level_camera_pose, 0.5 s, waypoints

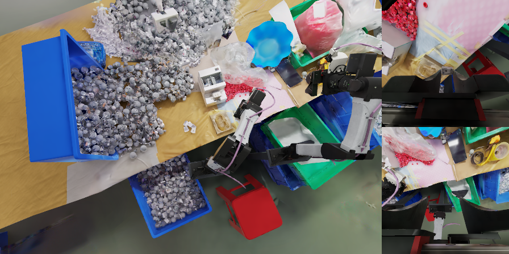R 551 793 302, -8 88 46, 99 0 16, 87. L 269 1036 227, 10 97 22, 87 3 -50, 31. Camera 1117, 0 99 16, 100 0 0
R638698326492588546599500516087 L567759307510597522587503450031

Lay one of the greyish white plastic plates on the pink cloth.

L587762313522596514549501413021
